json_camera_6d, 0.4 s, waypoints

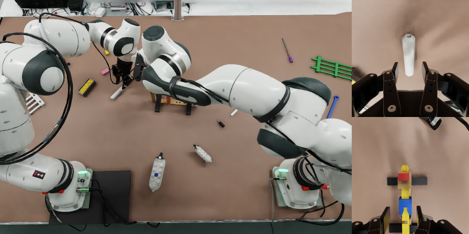R -72 -145 982, -1 34 94, 10 -94 34, 46. L -298 -174 1132, -32 66 68, 76 60 -23, 44. Camera 1055, 0 -34 -94
{"right": {"position": [-0.072, -0.145, 0.982], "rotation": [-0.995, -0.093, 0.023, 0.095, -0.937, 0.337], "gripper": 0.046}, "left": {"position": [-0.298, -0.174, 1.132], "rotation": [0.563, -0.446, 0.695, 0.763, 0.603, -0.232], "gripper": 0.044}}

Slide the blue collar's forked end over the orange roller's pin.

{"right": {"position": [-0.072, -0.134, 1.014], "rotation": [-0.996, -0.090, 0.028, 0.094, -0.937, 0.336], "gripper": 0.046}, "left": {"position": [-0.298, -0.174, 1.132], "rotation": [0.564, -0.445, 0.695, 0.763, 0.604, -0.233], "gripper": 0.044}}
